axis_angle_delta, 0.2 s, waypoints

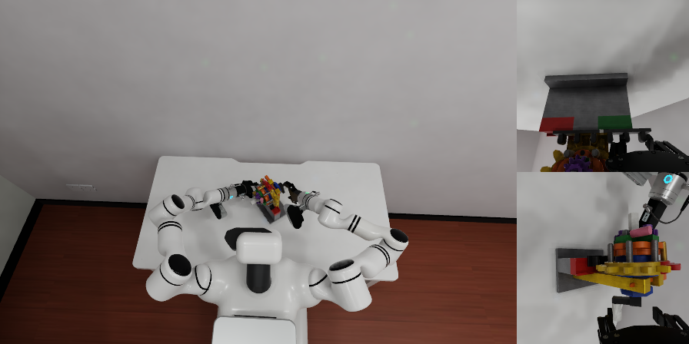R 432 -105 197, 58 38 -72, 59 41 70, 61. L 490 34 114, 47 -71 -53, 83 56 0, 35. Camera -157 -18 1373, 50 3 -87, 4 -100 -2

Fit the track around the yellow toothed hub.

right position: 0.0 0.0 0.0; gripper: 6.2
left position: 0.2 -0.5 0.0; rotation: -0.88 -0.26 -0.39 0.1; gripper: 0.0
